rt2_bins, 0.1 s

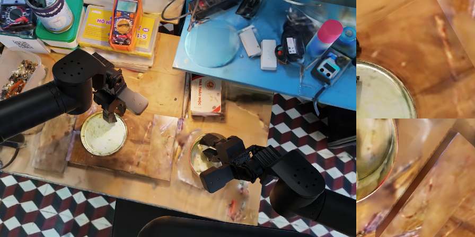R 283 -37 70, 21 41 -89, 79 46 40, 26. L 361 260 54, -12 7 -99, -86 50 14, 32. Camera 157 38 931, 23 3 -97, 11 -99 0

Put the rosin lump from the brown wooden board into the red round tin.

0 128 128 125 128 128 128 255 128 128 126 128 128 128 181
